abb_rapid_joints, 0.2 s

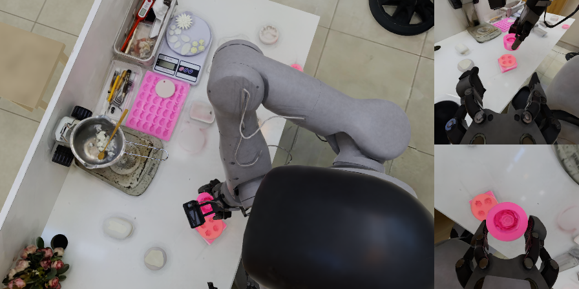R joints -151 89 123 -128 66 35 -26, 259 -16 82, 34 30 -89, 66 -75 0, 82. L joints 154 -45 -86 -126 86 -9 27, 148 146 134, 65 -71 -27, -74 -68 0, 96. Camera 228 9 1235, 6 -17 -98, -94 -33 0
T_ROB_R: MoveAbsJ [-151.5,89.3,122.8,-128.4,65.9,35.2,-26.1], vmax, fine, tool0;
T_ROB_R: g_MoveTo 82.0;
T_ROB_L: MoveAbsJ [153.9,-45.5,-86.5,-126.1,86.2,-8.7,27.4], vmax, fine, tool0;
T_ROB_L: g_MoveTo 96.1;

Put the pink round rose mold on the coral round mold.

T_ROB_R: MoveAbsJ [-149.3,96.2,124.7,-125.9,58.9,31.7,-19.8], vmax, fine, tool0;
T_ROB_R: g_MoveTo 66.7;
T_ROB_L: g_MoveTo 96.9;
